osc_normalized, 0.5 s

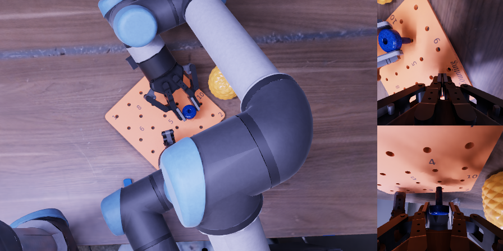R 410 -1 63, -72 -45 -53, 53 -85 0, 30. L 322 44 35, 36 10 -93, -92 -16 -37, 1. Camera 153 19 1257, 18 -2 -98, -9 -100 0

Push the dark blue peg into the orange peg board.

[0.000, 0.000, 0.000, 0.000, 0.000, 0.000, 1.00, -0.001, 0.001, -0.020, 0.000, 0.000, 0.000, 1.00]
